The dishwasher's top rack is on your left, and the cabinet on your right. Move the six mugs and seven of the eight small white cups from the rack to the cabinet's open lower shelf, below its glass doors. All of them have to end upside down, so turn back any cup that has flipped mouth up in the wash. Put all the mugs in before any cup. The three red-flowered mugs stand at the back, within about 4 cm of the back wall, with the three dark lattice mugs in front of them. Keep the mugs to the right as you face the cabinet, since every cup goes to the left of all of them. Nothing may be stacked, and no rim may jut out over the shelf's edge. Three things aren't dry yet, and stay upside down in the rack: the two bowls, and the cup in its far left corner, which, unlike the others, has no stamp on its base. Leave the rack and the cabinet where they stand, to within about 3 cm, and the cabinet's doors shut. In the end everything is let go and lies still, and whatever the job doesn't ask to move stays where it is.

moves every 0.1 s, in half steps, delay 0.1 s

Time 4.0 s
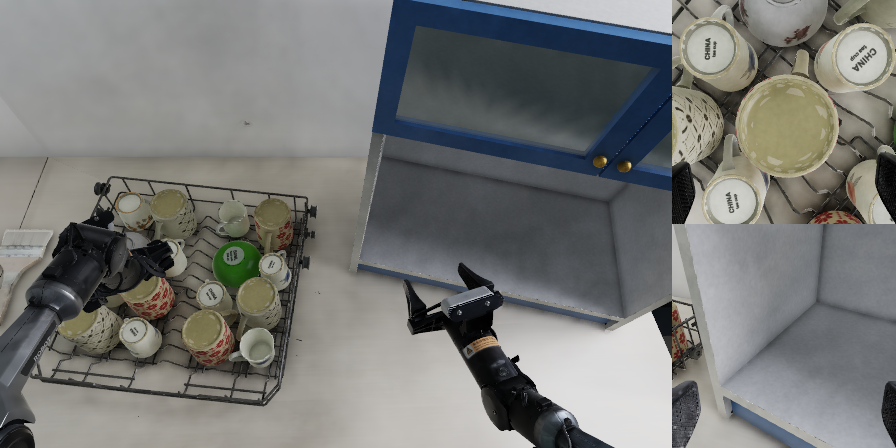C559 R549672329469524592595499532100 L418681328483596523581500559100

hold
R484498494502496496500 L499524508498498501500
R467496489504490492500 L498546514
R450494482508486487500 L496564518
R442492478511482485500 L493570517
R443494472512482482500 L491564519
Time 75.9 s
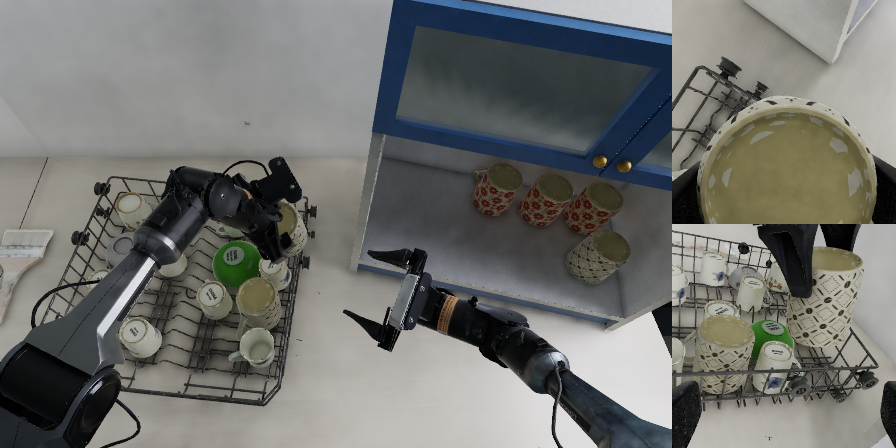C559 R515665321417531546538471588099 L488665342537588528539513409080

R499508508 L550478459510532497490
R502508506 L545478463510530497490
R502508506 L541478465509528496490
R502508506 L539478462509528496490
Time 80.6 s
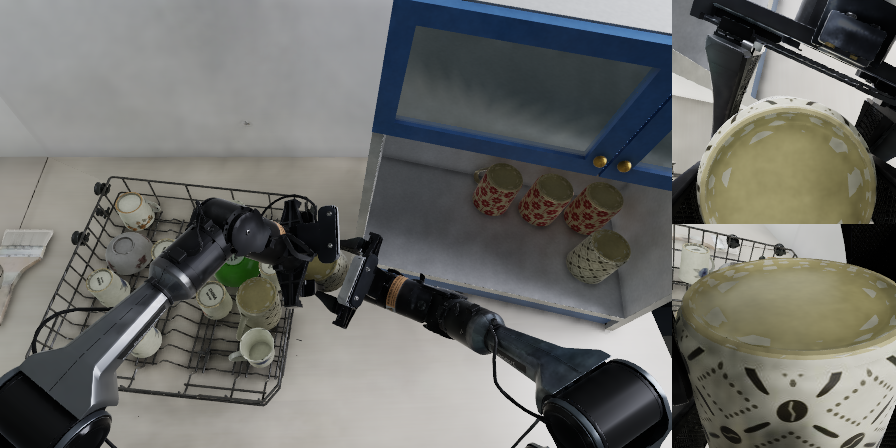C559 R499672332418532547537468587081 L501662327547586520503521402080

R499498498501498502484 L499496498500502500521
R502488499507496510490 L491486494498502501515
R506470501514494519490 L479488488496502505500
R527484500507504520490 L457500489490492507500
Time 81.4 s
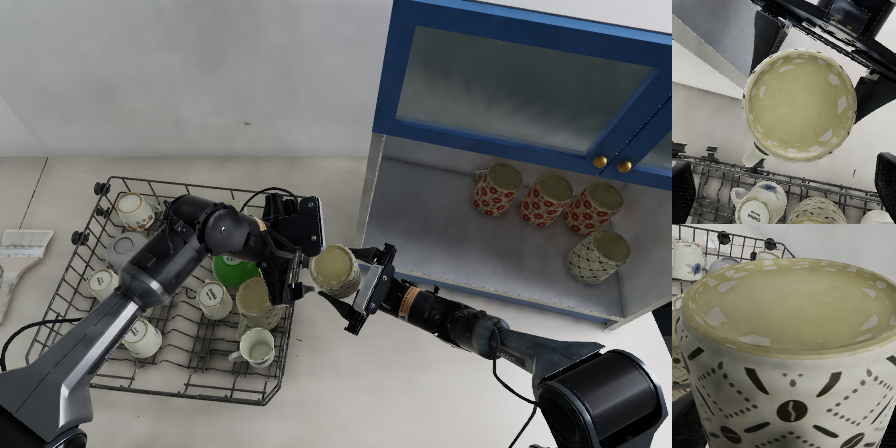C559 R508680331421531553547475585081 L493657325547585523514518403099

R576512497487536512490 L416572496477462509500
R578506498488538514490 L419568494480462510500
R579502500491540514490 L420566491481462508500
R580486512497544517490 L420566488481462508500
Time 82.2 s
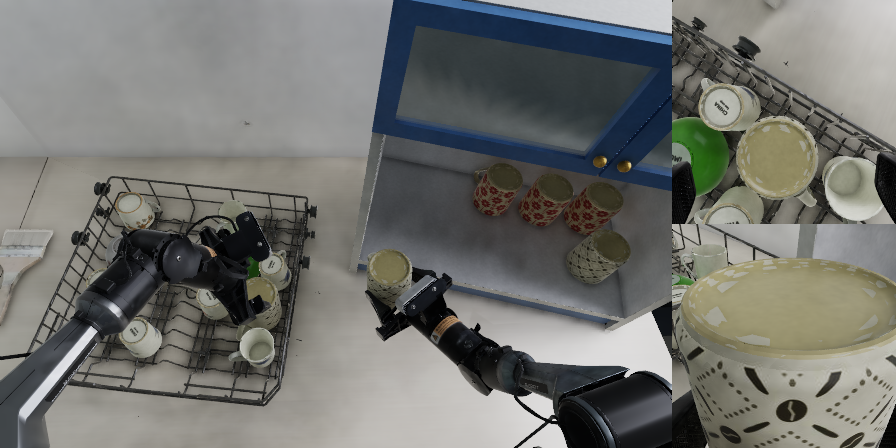C559 R535684335451533580584494554081 L470672321535591525553503415099

R569432559521540519490 L457570492486478505500
R569432559523540518490 L477562499489486505500
R570428560524540517490 L491556504491492504500
R574430558526542516490 L494546502491496504500
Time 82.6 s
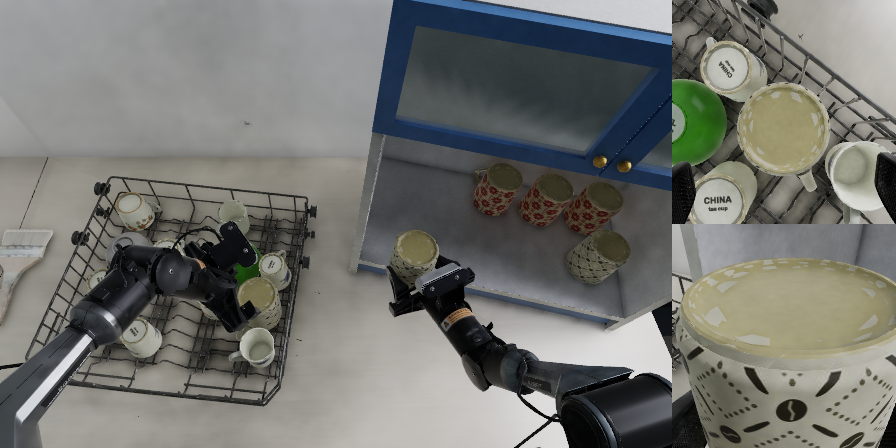C559 R546679344468525591594498534081 L468678322533591526559502419099

R576434554525542514490 L492540496491498504500
R581442550524544512490 L491534491491500504500
R584448545521544512490 L491532491491500504500
R588454540520544510490 L491530491489500505500
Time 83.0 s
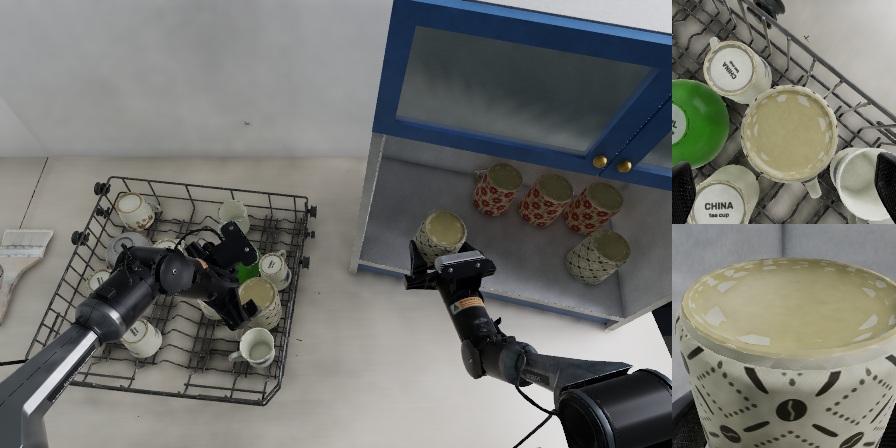C559 R557675350486518597599502513081 L468679323533591526560502420099

R592458535519546509490 L491530491489500505500
R593464529517546507490 L491526491491500504500
R594468524516548506490 L493518493494500505500
R595476515514550502490 L494510495
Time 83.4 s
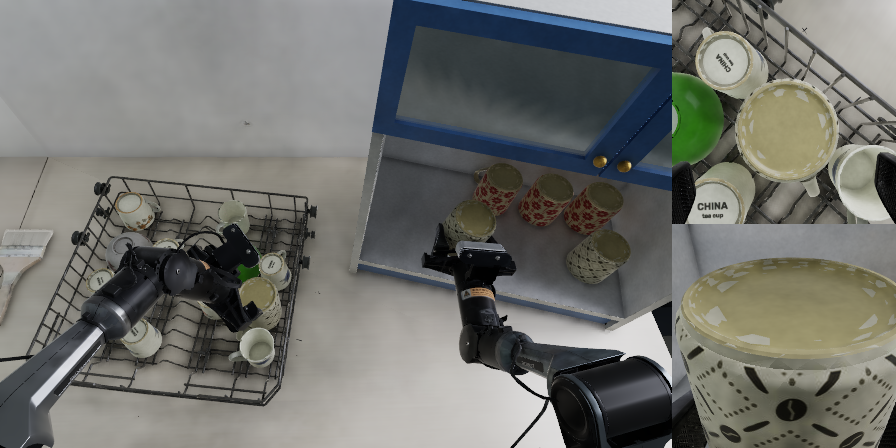C559 R571674354511515598599506488081 L468682322532592523560500420099

R596480510511550502490 L495504496
R594488501510550500490 L496502498
R593492495507550500490
R592496488504548499490
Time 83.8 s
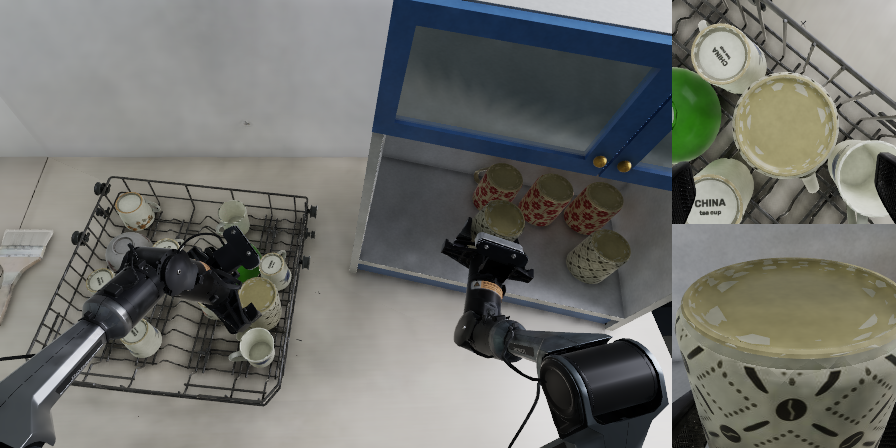C559 R586676355537516592592507462081 L467682322531592522559500419099

R590500482502548499490
R586506475497548500490
R583510472494546499490
R582512470492544499490
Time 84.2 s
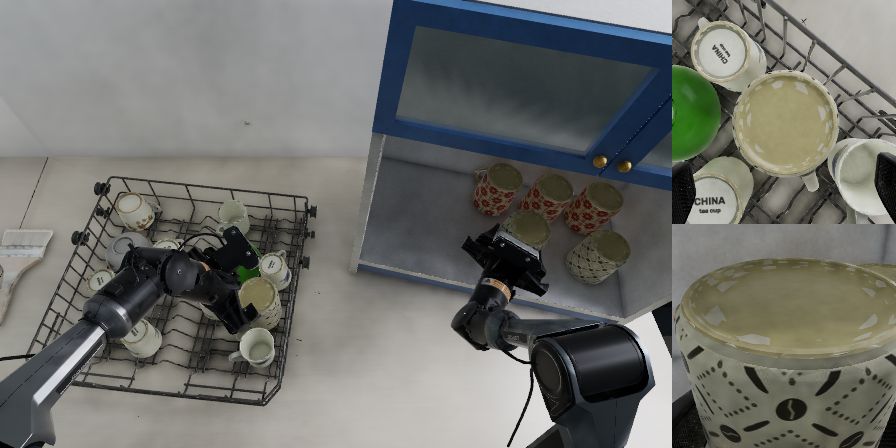C559 R600680351559521578579505439081 L467682321531593522560500420099

R582514473492544499490
R579508500498532494490
R575500525504520492490
R569494544509508489490
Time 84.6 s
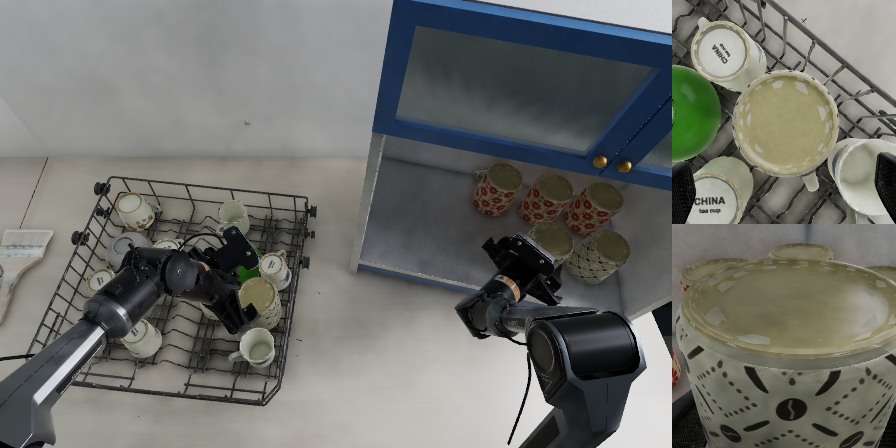C559 R613686348574525563564501424081 L467682321531593522560500420099

R559488551511502487490
R542484544511500487490
R520494528510498493490
R506502515506498495490
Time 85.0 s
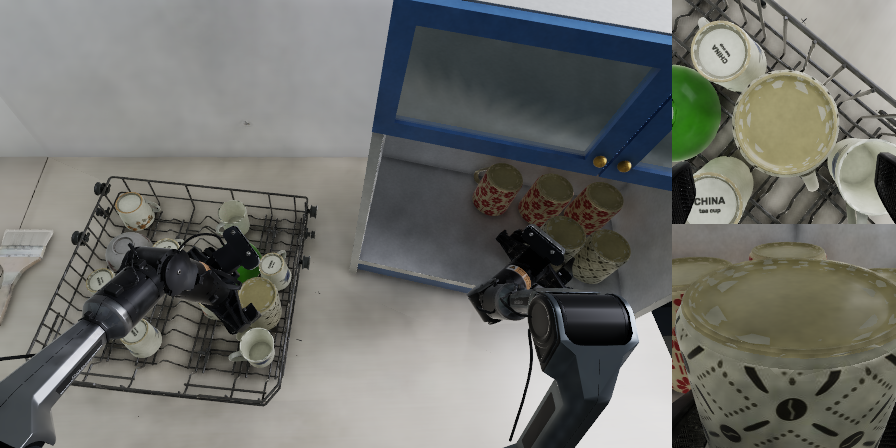C559 R620689354576522562563499423081 L467682321531593522560500420099

R501506509504498499490
R500502507
R499496508504498499490
R499494508
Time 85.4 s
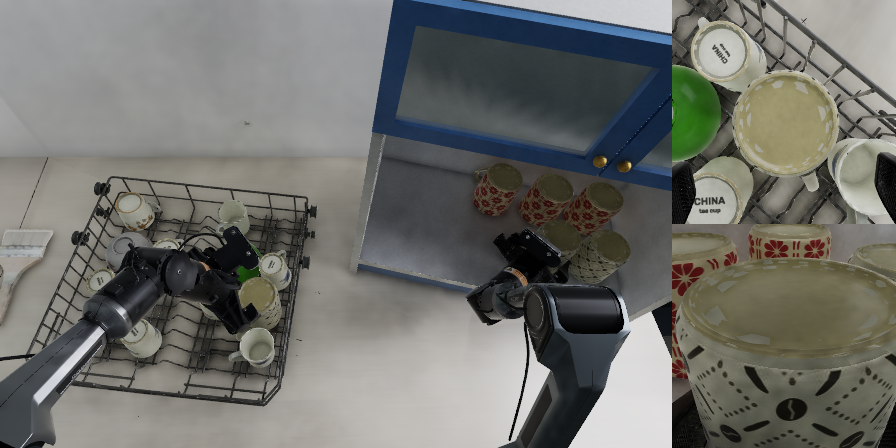C559 R620694354575525561563499423081 L467682321531593522560500420099

R499490508506496498490
R499494508504496499490
R499496508
R499500506
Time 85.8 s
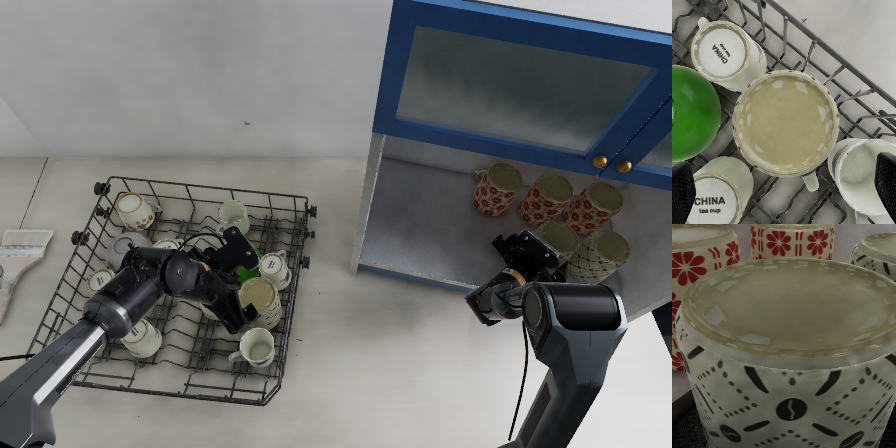C559 R620694354575525562564499423081 L467682321531593522560500420099

R499498506
R499498506
R499498506
R499498506
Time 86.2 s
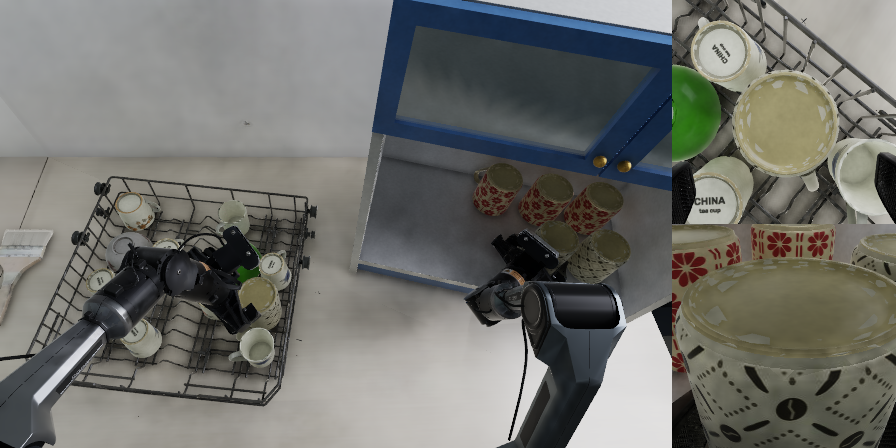C559 R620694355575524562564499423081 L467682321531593522560500420099

R499498506
R499498506
R498498504
hold
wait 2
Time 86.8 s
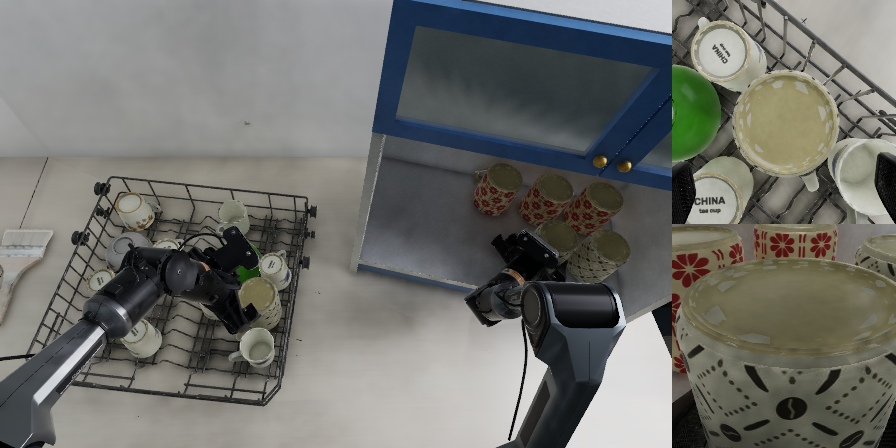C559 R620694355574523563565499424081 L467682321530593522560500420099

hold
R500500500498500501515 L511520505497500500500
R500500500498500501515 L521540512494500502500
R500500500498500501511 L526556516
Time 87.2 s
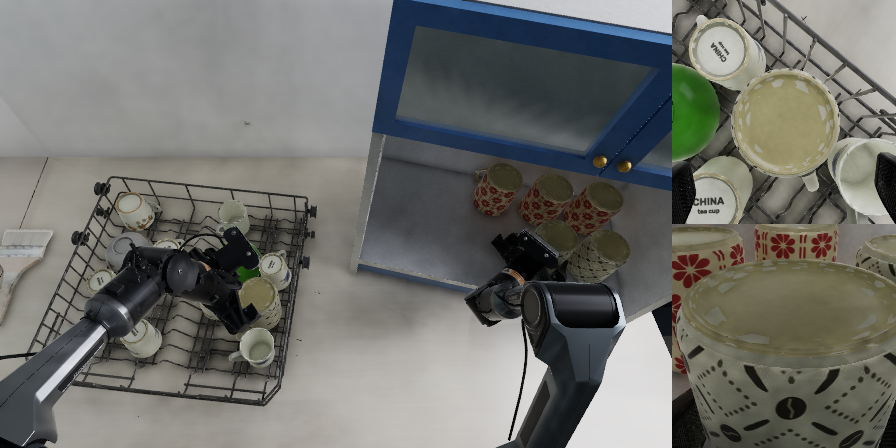C559 R620694355574523563565500424094 L467685322530593520560498420099

R500500497 L530558521
R487496485 L530554521
R473492473 L526552516
R457488457 L520540508
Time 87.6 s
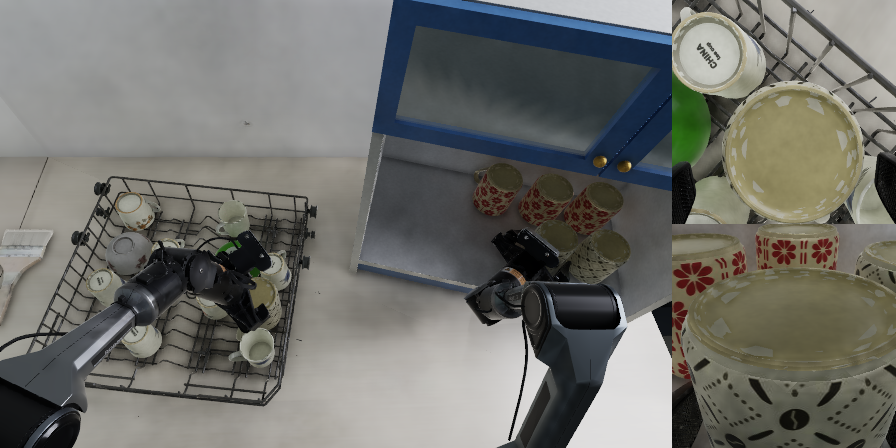C559 R618693355574523563565501424095 L471695325529594519560498420099

R444486446 L517528503
R439482446497494502500 L513514501
R438480448498484504500 L510508500
R440482464499472506505 L508504497
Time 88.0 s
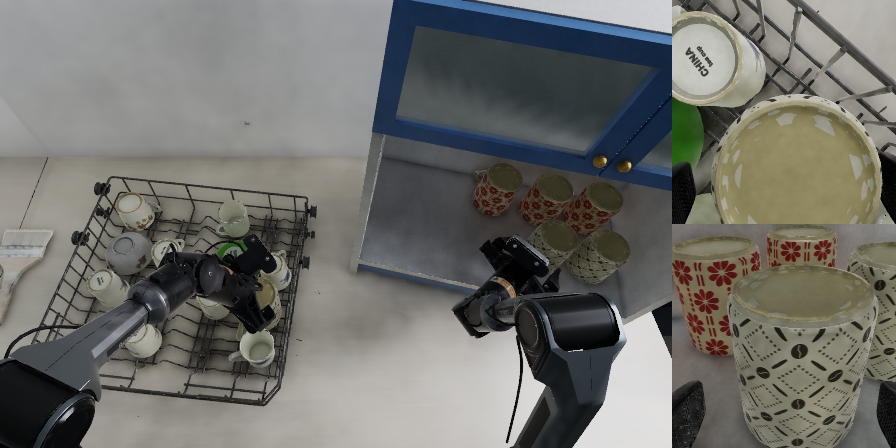C559 R608689348571525566568501427095 L472698326529594519561498421099

R439486477501462509505 L508504497
R433484496503454510500 L508504497
R427482505505450511500 L508504497
R424476511507450510500 L506504498500502500465
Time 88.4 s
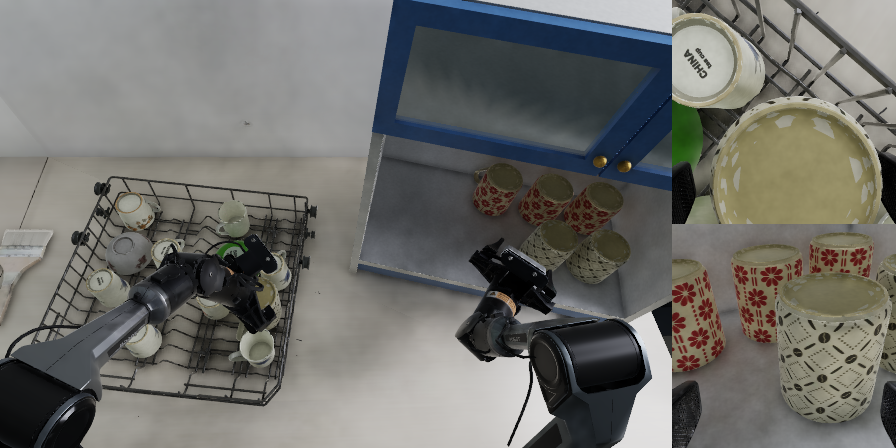C559 R598685346553525581583507444099 L472698326529594520560498420099

R424472511506452508500 L503502498500502500465
R426470507506452505500 L502502499500500500478
R425470502505452504500 L500502500500500500486
R422470494504452502500 L501476504502500499486
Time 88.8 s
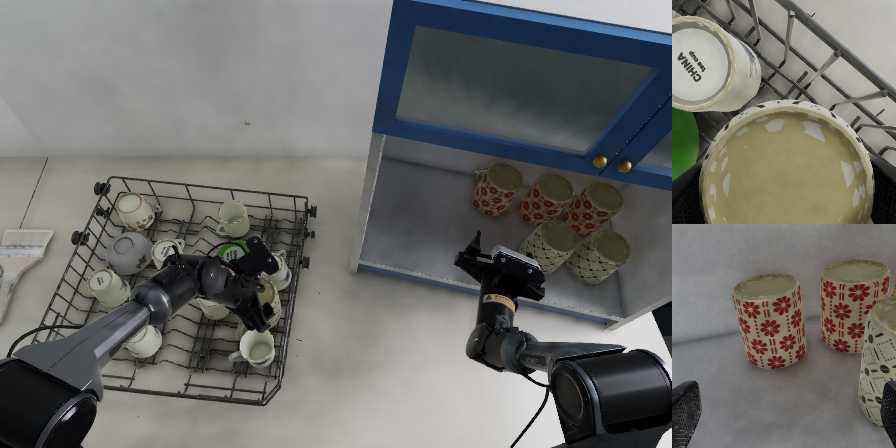C559 R586678349528520594594513470099 L473698326529594520560498420080

R420472491503452500500 L503448508503500498486
R424476483503454498500 L504422509506500498490
R428480478502458496500 L504396516511498495490
R446490480500468497500 L504402519514498495490
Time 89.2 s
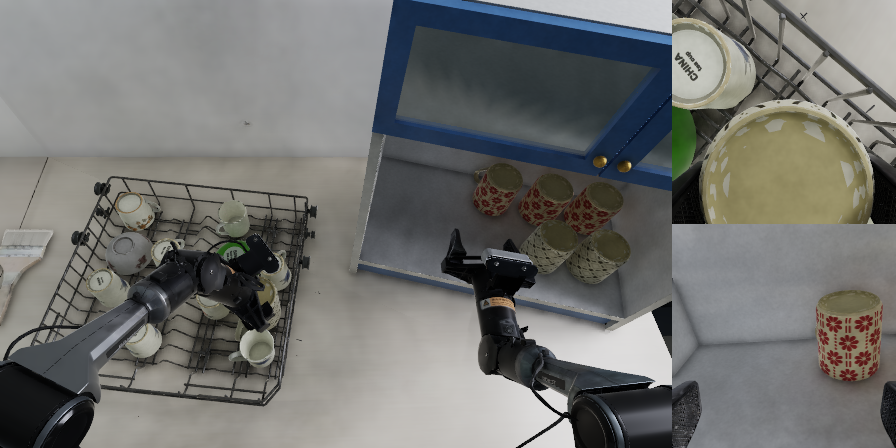C559 R573671348502516599599513496099 L473693325529594518559497420080

R444492474498468494500 L503400515511498495490
R439492467497464492500 L500398510508498497490
R431494456497458490500 L514394512511504495490
R428498448497454485500 L527392517514510492490
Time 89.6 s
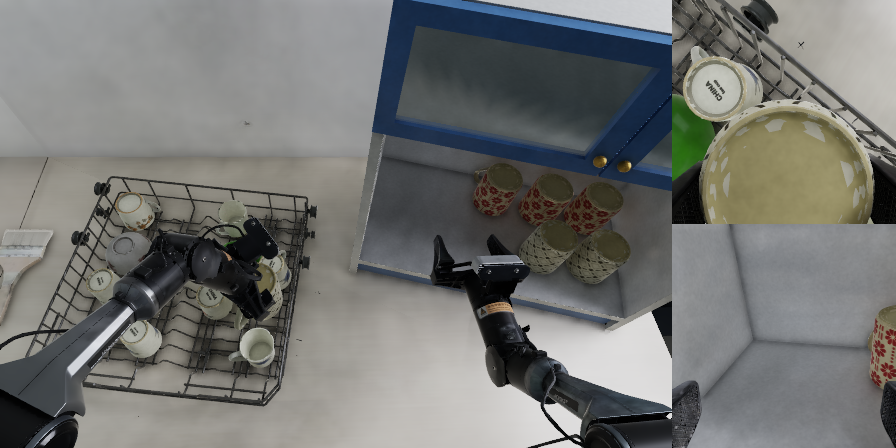C559 R563667344483514597598509516099 L474681326531593520558498419080

R429506443494454482500 L549402517517522490490
R431510439495456479500 L565414512518530487490
R436520435494458477500 L580430504517540486490
R442526433492460476500 L587444501517544486490
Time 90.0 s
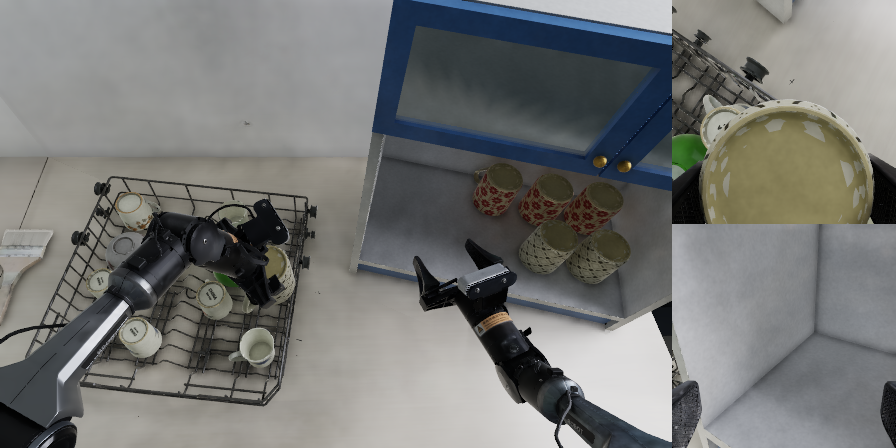C559 R551666335460517590591499541099 L483670329539590522546502411080

R447530433493460473500 L589458497517546486490
R449534433492460471500 L590464495516546484490
R452534436493462470500 L589468493517546483490
R456534438495462469500 L589472493519546482490
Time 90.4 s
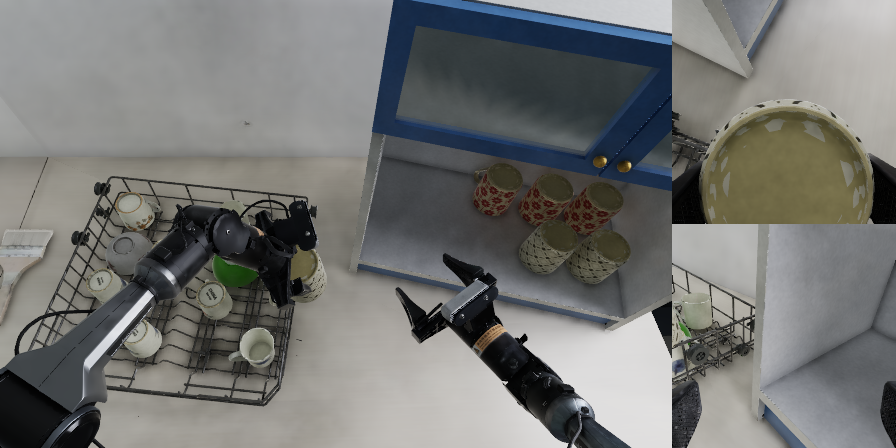C559 R540669324441527576576485564099 L498669327550585514519505402080

R461532446497466472500 L583480492520542483490
R467528457497470475500 L574484493518536484490
R474522467498476480500 L562484497517528486490
R483514480498486487500 L542476504513518488490
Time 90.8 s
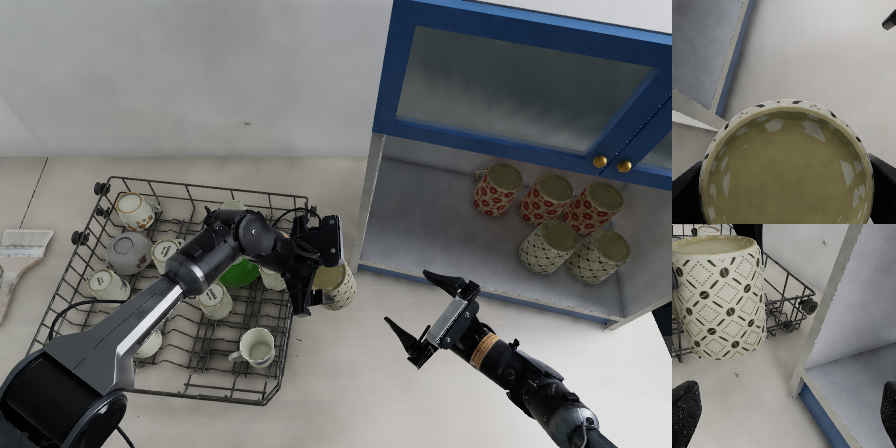C559 R535673317433535566562477575099 L508672324556583507499509400080

R485508493500490493500 L535470507513512488490
R486504501501492494500 L532468507512510489490
R484504504502492496500 L533468505511510487490
R485506503499494496500 L532468504511510487490
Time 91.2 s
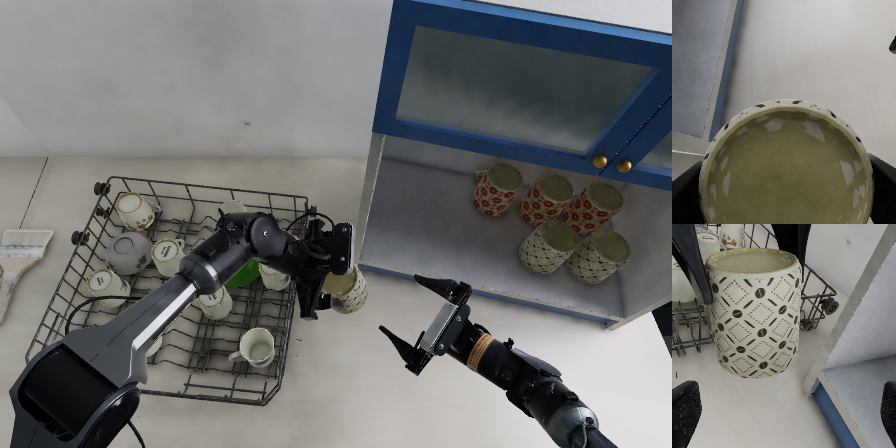C559 R533673316431536562557474578099 L512674323558581504492511401080

R486508505499494496500 L530468503511508487490
R489506505 L528468505511506487490
R490508507500496497500 L527468507511506487490
R490508507 L526468506509506489490
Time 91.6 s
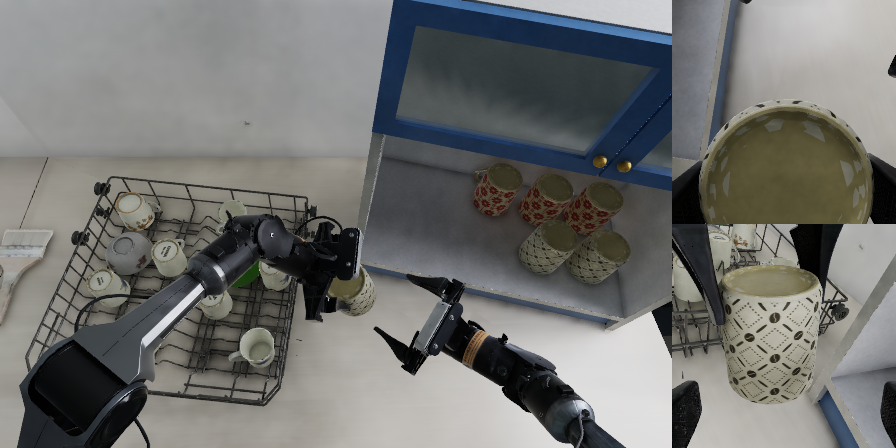C559 R531674316429537560553473580099 L515675323560580503487513402080

R495506506 L522468506509504491490
R496504505 L516464508509502491490
R499504506 L513462508507500493490
R501506504 L510462510507498493490
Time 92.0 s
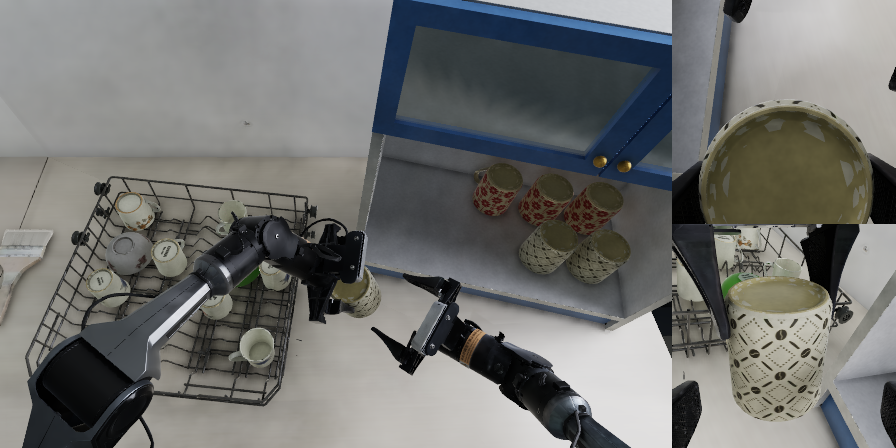C559 R530674316428537559552472581099 L516675322561579502484514402080

R502506506 L509462509506498491490
R502506506 L509462509506498491490
R501504504 L507466507505498494490
L504472505504498495490
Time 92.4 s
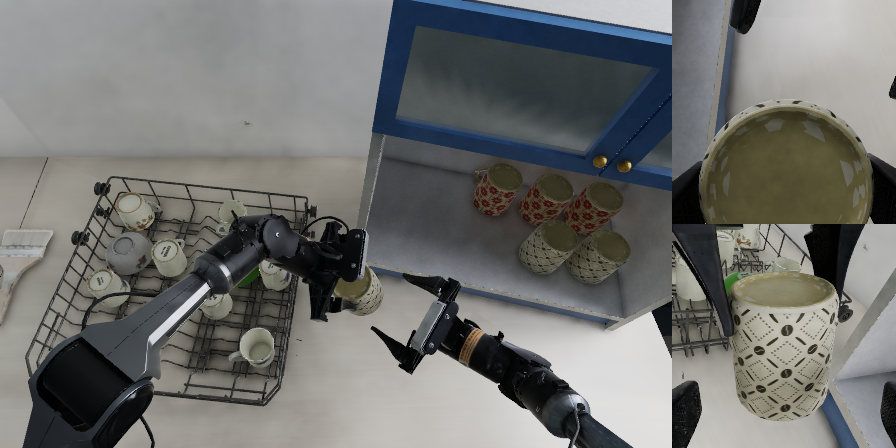C559 R530674316429537559553472580099 L517673323562578503485516402080

L501482502
L500492500
hold
hold
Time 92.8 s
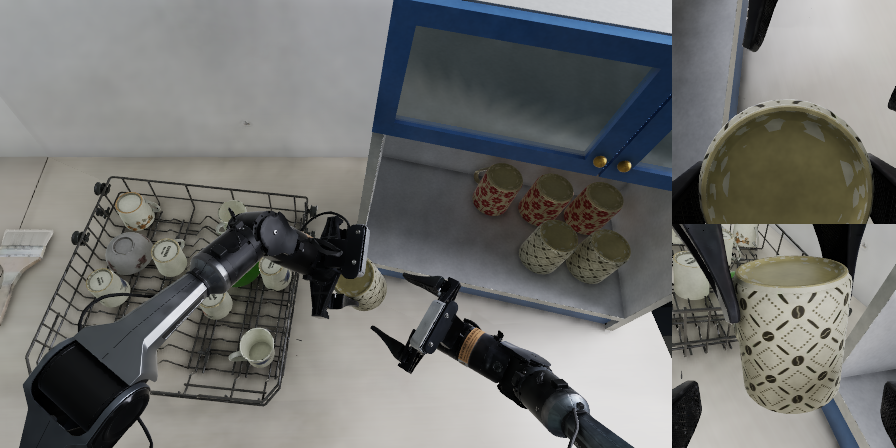C559 R530674317429537560553472580099 L518671323564577504485518403080

hold
R483506517502500496500
R467512533503500493500
R456520544501500492500
R452524547501502494500
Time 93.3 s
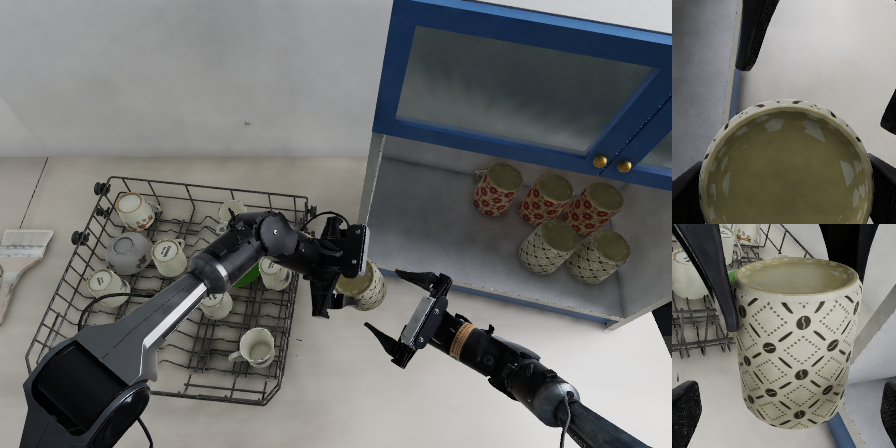C559 R525676320429539559551470581099 L518671323564577504486517403080

R454524543
R459522539
R471512528
R481506518
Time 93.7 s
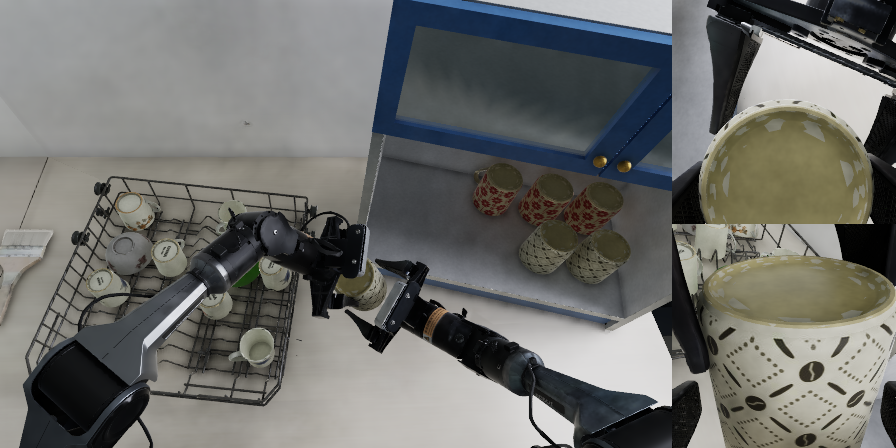C559 R518681327431541559551470580099 L518671323564577504486517403080

R490500510
R495500504
hold
R497496500
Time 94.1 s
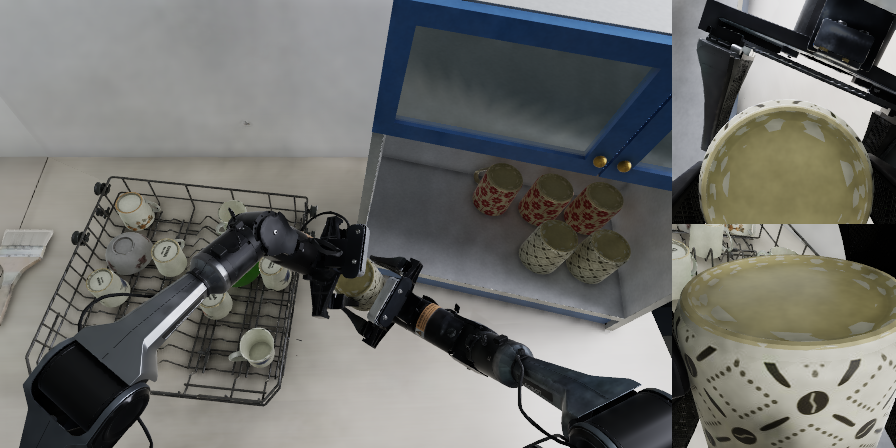C559 R517682328431541560551470580099 L518671323564577504486517403080

R497496500
R497496500
R497496500501500502465
R497496500501500502465
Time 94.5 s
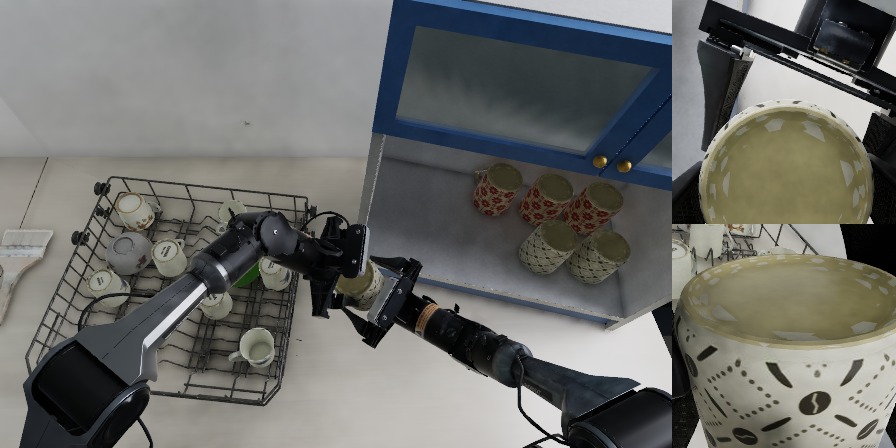C559 R517682328431541560551470580086 L518671323564577504486517403080

R498498501501500502478
R498498501501500502484
R498498501501500502484 L497500500500500500521
R498498501500500500484 L497498500500500500521
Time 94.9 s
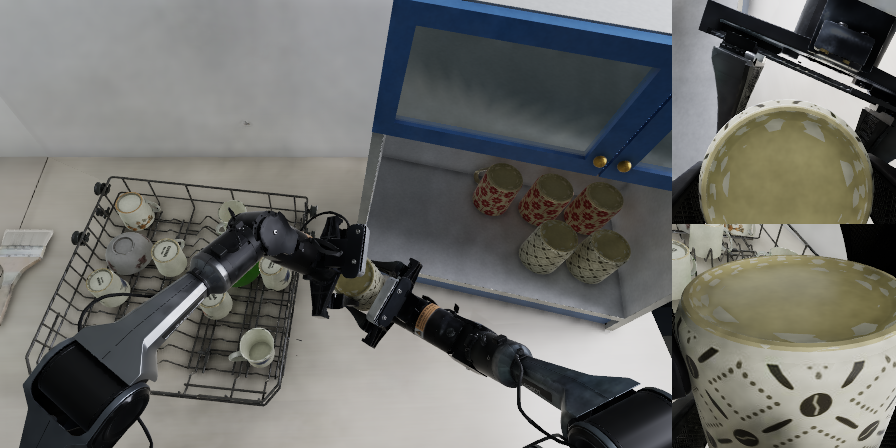C559 R517682328431541560551470580081 L518670324564577505486518403085

R500486503509498509490 L486490498500500500515
R502468506517496517490 L472492495498502504500
R517474513515506521490 L449492497491494509500
R534486523510518520490 L430494501487488512500
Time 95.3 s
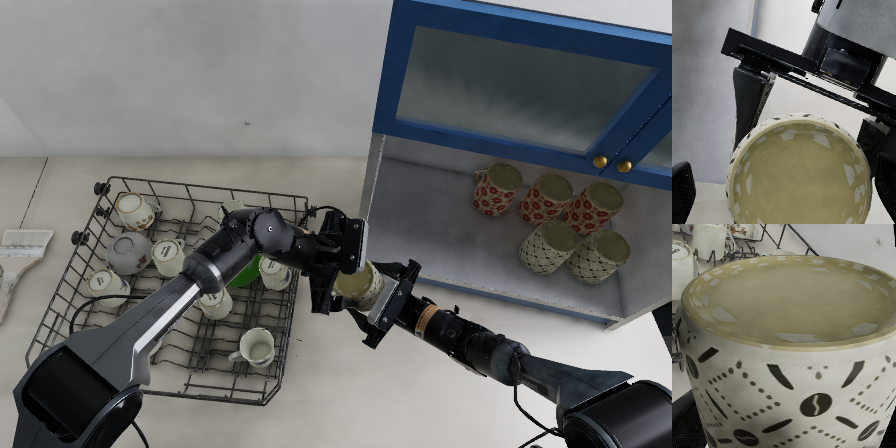C559 R517682328429536560551468580081 L516665324566575507488520403099

R545492532504530519490 L416506506479476515500
R551490537502536520490 L407520511476468518500
R555486539502538520490 L405534512471462518483
R558482540502540520490 L405542509470460519483
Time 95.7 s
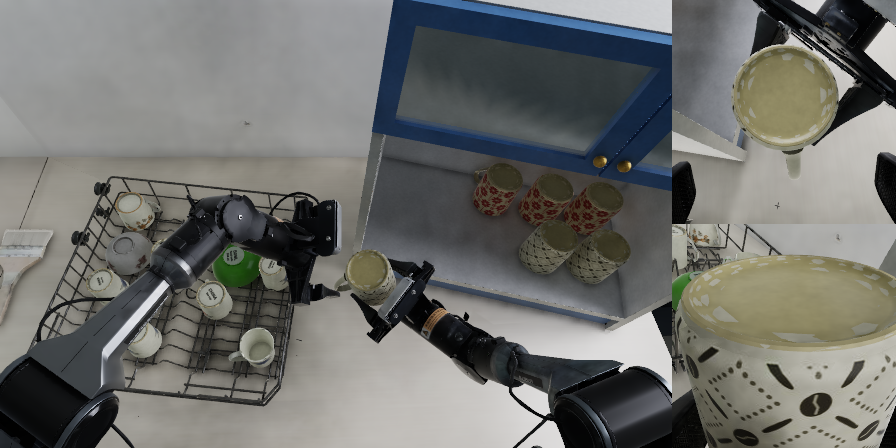C559 R524683333438532572567474570081 L505661327562578511504510401092

R561484540503540518490 L407544508470458519491
R562486539502540516490 L407544505470458519500
R562484539506540515490 L408544502471458518500
R564480538506540515490 L410544501470458517500
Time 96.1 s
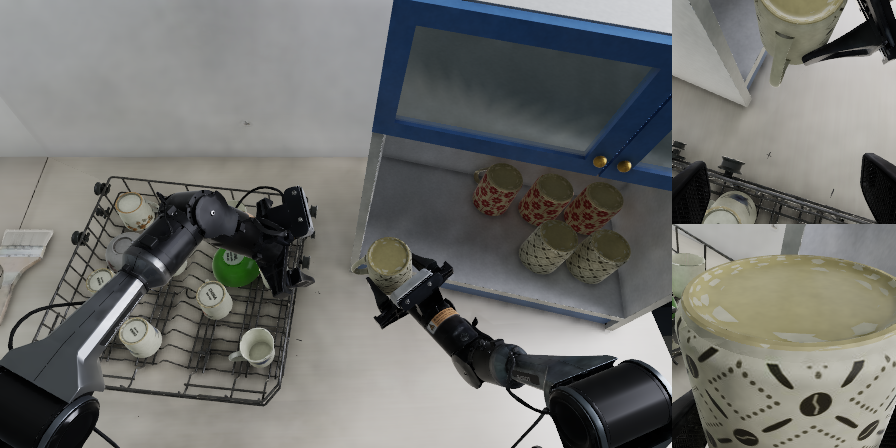C559 R534683339453529583583481553081 L492663330555582515528498404083

R562472542511540515490 L410544498470456517500
R562466544513540515490 L409544497472456515500
R558460547516540516490 L409544494473456517500
R555452549519538516490 L410542491473456517500
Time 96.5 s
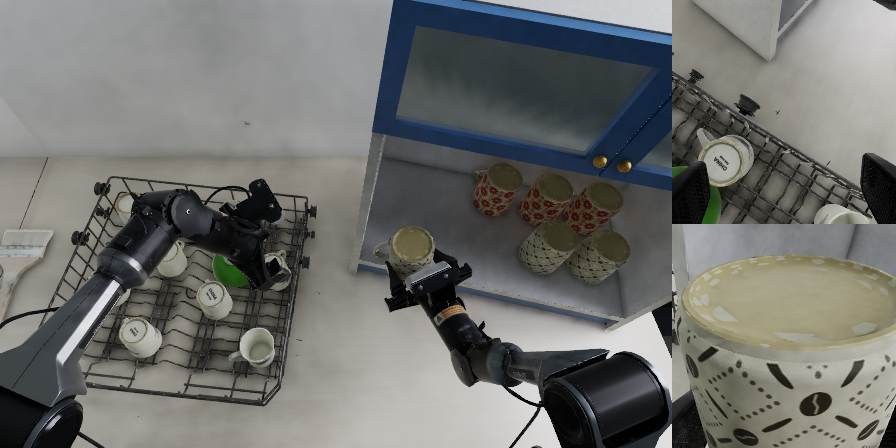C559 R545683345472526592594486532081 L480665332547586518552489415083

R554448547521538515490 L410542488473456514500
R554450545519538513490 L409540487473456514500
R557456538518538512490 L411540485473456514500
R559462534518538512490 L411540483473454514500
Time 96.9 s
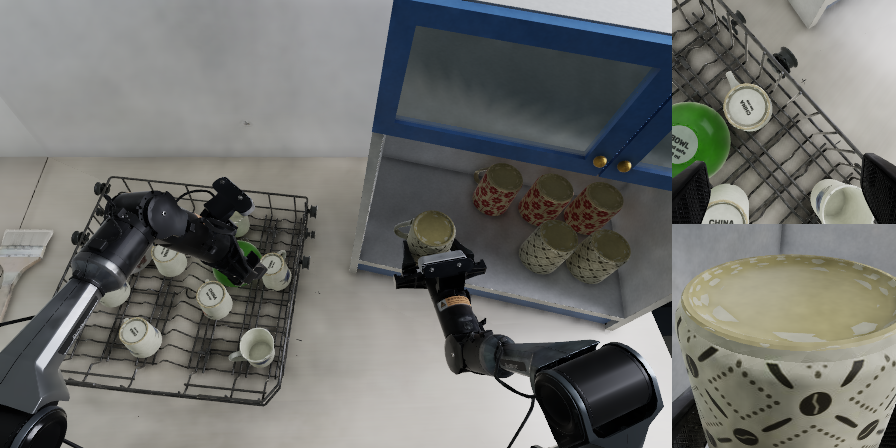C559 R554679352492520598599491510081 L468667332539590520573483433083

R561468527517540510490 L413540479473454514500
R561470523514540509490 L412538477475454513500
R562474517513540508490 L412536474475454513500
R563478512513540508490 L413536471478454514500
